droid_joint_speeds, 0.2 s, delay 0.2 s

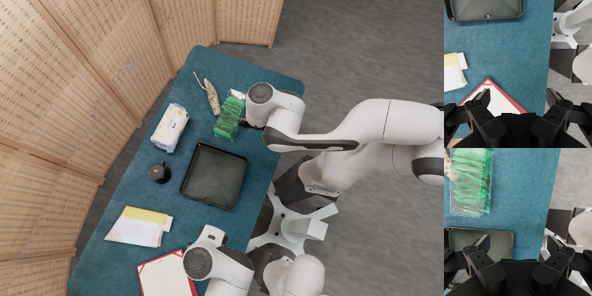R joints 1 -36 1 -153 -3 112 40, 329 -247 284, -8 -7 -99, -99 -15 9, 85. L joints 1 -40 -1 -154 0 112 44, 323 252 297, -3 1 -100, -100 -2 3, 85. Camera 313 155 1272, 12 -27 -96, -92 -39 0

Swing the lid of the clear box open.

[0.05, 0.38, 0.09, 0.17, -0.30, 0.01, -0.29, 0.00, 0.00, 0.00, 0.00, 0.00, 0.00, 0.00, 0.00, 0.00]
